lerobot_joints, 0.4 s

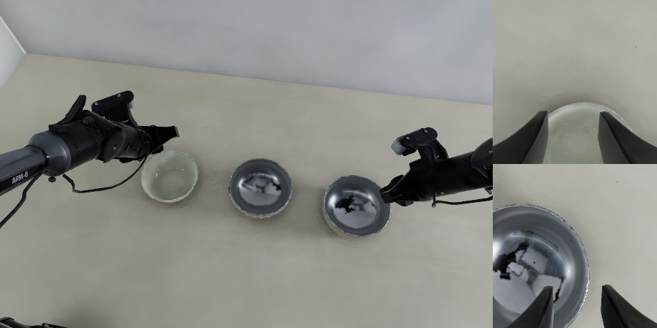R joints -6 106 -67 30 50 -58, 375 -267 109, 22 34 -92, 55 -82 -17, 35. L joints -10 99 -56 12 23 -45, 397 242 119, 50 0 -87, 35 -92 20, 36. Camera 31 -23 728, 50 8 -86, 15 -99 0
{"right_j1.pos": -6.4, "right_j2.pos": 105.6, "right_j3.pos": -66.6, "right_j4.pos": 29.5, "right_j5.pos": 50.4, "right_j6.pos": -57.8, "right_grip.pos": 35, "left_j1.pos": -10.3, "left_j2.pos": 98.7, "left_j3.pos": -56.1, "left_j4.pos": 12.2, "left_j5.pos": 23.1, "left_j6.pos": -45.2, "left_grip.pos": 36}

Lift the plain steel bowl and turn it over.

{"right_j1.pos": -9.7, "right_j2.pos": 105.9, "right_j3.pos": -68.7, "right_j4.pos": 31.2, "right_j5.pos": 53.7, "right_j6.pos": -62.3, "right_grip.pos": 36, "left_j1.pos": -10.3, "left_j2.pos": 98.7, "left_j3.pos": -56.1, "left_j4.pos": 12.2, "left_j5.pos": 23.1, "left_j6.pos": -45.2, "left_grip.pos": 37}
